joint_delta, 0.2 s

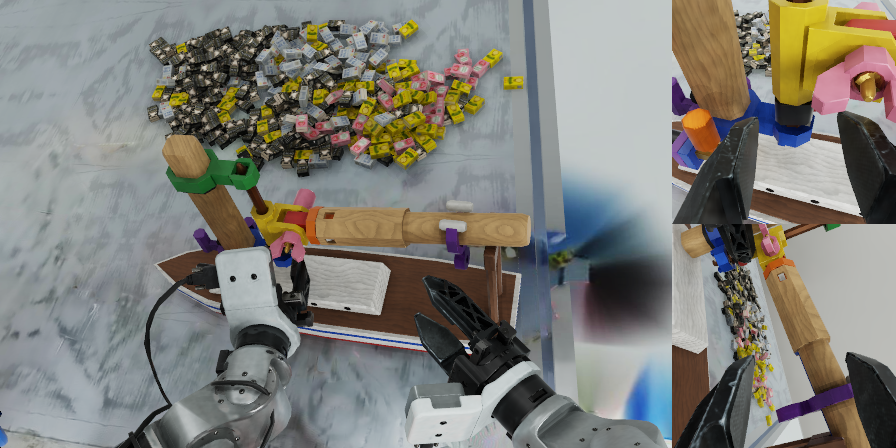R joints -23 -51 62 28 -35 -34 -52, 278 -123 166, 72 70 3, 21 -26 94, 49. L joints -20 8 -46 16 -23 -3 53, 343 43 129, 96 13 -26, 14 -99 0, 41. Camera 0 -198 717, 53 25 -81, 14 -97 -21

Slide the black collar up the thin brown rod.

R507501503500502500502501 L491497508525493489486499
